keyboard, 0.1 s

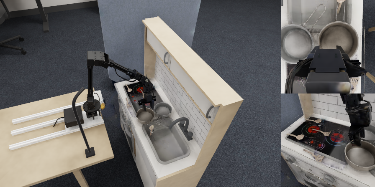R 41 804 700, 11 95 -31, -93 -1 -36, 39. Camera 864, 0 71 71, 100 0 0

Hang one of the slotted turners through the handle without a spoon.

> a1 w10 i4 j2
